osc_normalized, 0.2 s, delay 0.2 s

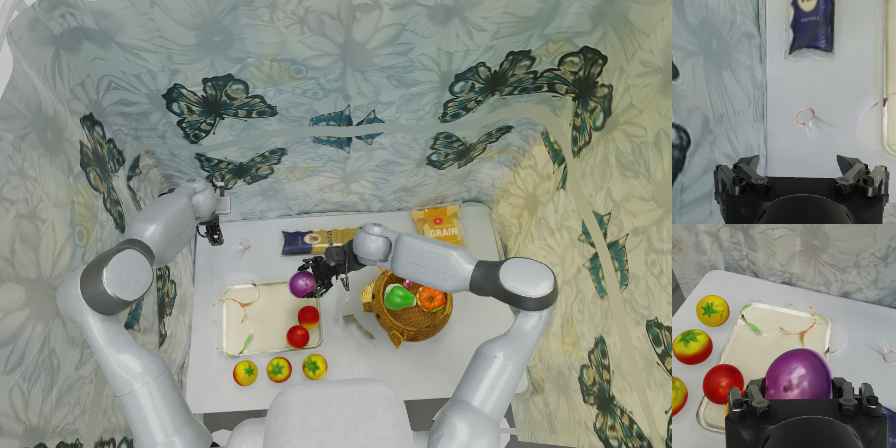R 433 58 177, -9 64 -76, 96 25 10, 67. L 620 280 203, 21 0 -98, -98 -1 -21, 89. Camera 76 -46 1386, 41 -1 -91, -6 -100 -2

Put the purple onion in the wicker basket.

[-0.023, -0.173, 0.045, -0.061, -0.023, 0.132, 0.40, 0.000, 0.000, 0.000, 0.000, 0.000, 0.000, -0.99]
